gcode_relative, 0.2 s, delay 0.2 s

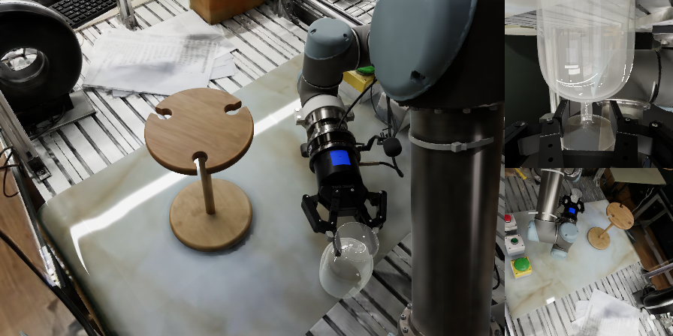R 251 78 115, -80 60 0, -60 -80 0, 47. Camera 130 396 709, 45 -40 -80, -65 -76 1

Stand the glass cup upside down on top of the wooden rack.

G91 G1 X0.3 Y0.3 Z0.5 A-0.2 B-0.1 C0.0 S0.4
